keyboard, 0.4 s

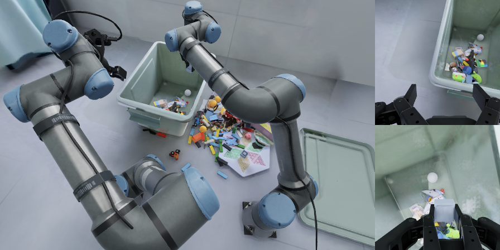R 36 712 853, 1 100 0, 79 -1 -61, 32. L -281 547 589, 5 87 49, 99 1 -11, 88. Camera 980, 2 83 56, 100 -3 0

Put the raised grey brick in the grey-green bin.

R> a9 f31 w23 x32
